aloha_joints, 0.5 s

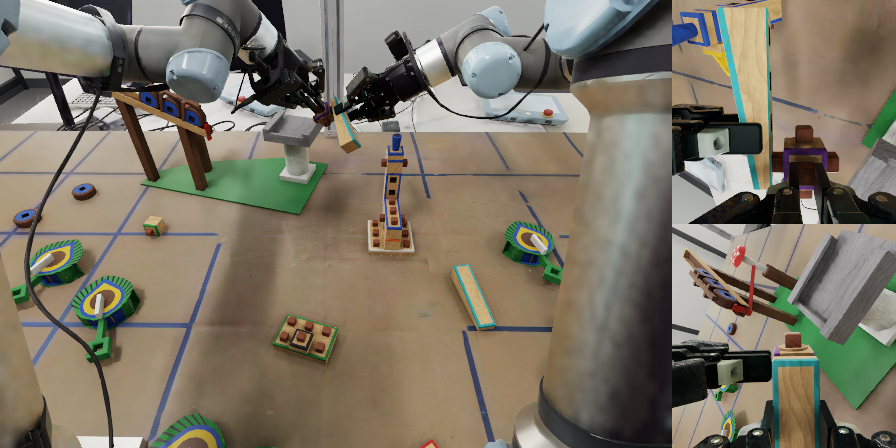R joints 88 -63 90 -119 -32 -22, 660 -34 240, 4 85 -53, 38 -50 -78, 31. L joints -99 -111 -94 -34 65 160, 675 22 251, 39 -49 -78, 4 85 -52, 13. Camera -67 -31 587, 74 2 -67, 2 -100 -1
[-1.734, -1.942, -1.644, -0.590, 1.142, 2.794, 0.15, 1.544, -1.096, 1.573, -2.082, -0.556, -0.380, 0.36]

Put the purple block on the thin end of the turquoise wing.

[-1.743, -1.944, -1.635, -0.593, 1.146, 2.785, 0.00, 1.544, -1.096, 1.573, -2.082, -0.556, -0.380, 0.00]
